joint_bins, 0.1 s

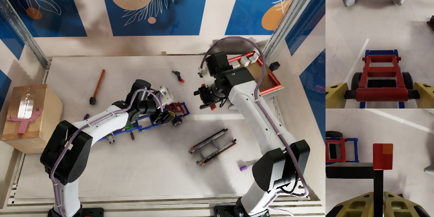R joints 17 103 99 -65 2 -2, 396 -192 190, 35 7 -94, 31 -95 4, 8. L joints -32 116 77 -2 30 24, 403 -49 104, 29 -77 -57, -94 -35 0, 67. Camera -37 -10 905, 48 -1 -88, -2 -100 0

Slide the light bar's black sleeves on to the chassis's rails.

127 132 128 130 128 127 0 128 128 127 128 129 127 73
